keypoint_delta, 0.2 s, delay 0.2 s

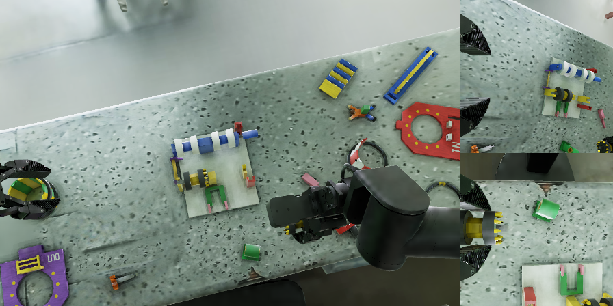R 144 924 147, -24 97 -4, -20 -1 98, 43. L -352 807 195, 52 82 24, 41 0 -91, 55. Camera 1018, 0 95 31, 100 0 0

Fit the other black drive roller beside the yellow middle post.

R456496533491500548508499463 L500500500502500496498500504
